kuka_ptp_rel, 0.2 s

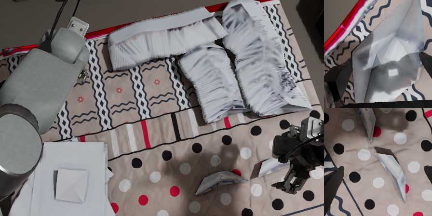R joints 86 25 -161 125 64 -20 -12, 290 -272 118, 14 27 -95, 88 -48 0, 100. L joints -25 -88 115 -43 -109 39 0, 711 131 35, 35 14 -93, -63 -69 -35, 84. Camera 150 42 1137, 32 -11 -94, -32 -95 0

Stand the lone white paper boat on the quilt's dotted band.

R: GRIP(100.1)
L: PTP_REL {A1 -3.62, A2 1.94, A3 -1.10, A4 -6.70, A5 -2.05, A6 0.37, A7 -3.97}
L: GRIP(83.4)
